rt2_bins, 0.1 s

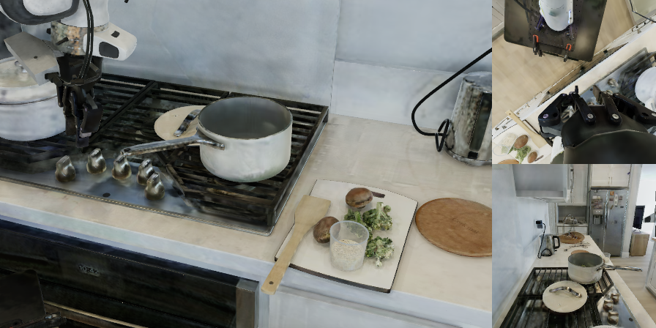R 317 152 219, -16 9 -98, -18 98 12, 39. Camera 198 -799 724, 36 77 -53, 90 -43 0

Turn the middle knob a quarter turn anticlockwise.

0 134 138 128 127 126 134 140
